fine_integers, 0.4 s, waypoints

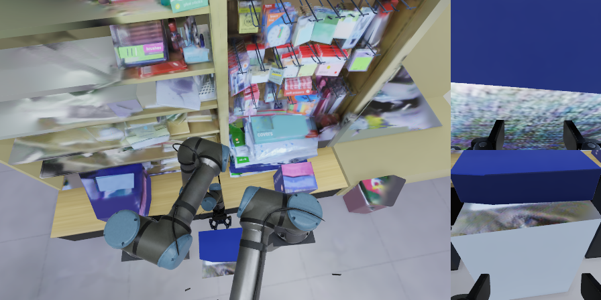R -278 -2 367, 81 -7 -58, -9 -100 0, 87. L 80 -3 263, -75 -5 -66, -6 100 0, 60. Camera -154 -39 1804, 47 -2 -88, -9 -100 -2
-27783,-184,36681,27530,-1283,14243,8747,7970,-341,26311,702,-22845,309,6039

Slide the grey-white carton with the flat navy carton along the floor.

-27829,-173,36682,27543,-1304,14244,8752,5839,-343,26237,704,-22427,345,6021
